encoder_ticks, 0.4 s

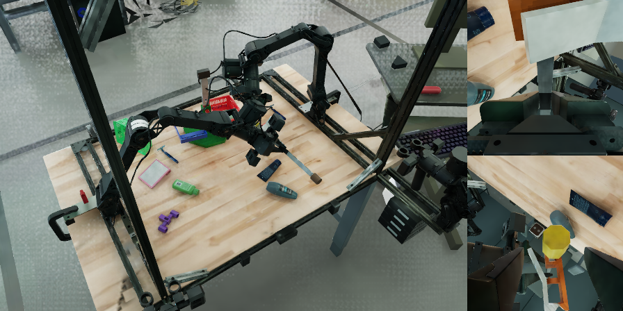R joints -22 96 73 -61 -54 48, -8 -116 185, -72 37 -59, 10 -78 -62, 49. L joints -12 123 96 -8 15 80, -175 -116 160, -42 -72 -55, 3 -61 79, 14. Camera -791 462 1036, 57 -36 -74, -53 -85 0
1796,3141,2884,1349,1438,2599,49,1907,3449,3136,1956,2220,2959,14

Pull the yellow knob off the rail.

1836,3142,2840,1440,1441,2680,48,1907,3449,3136,1956,2220,2959,0
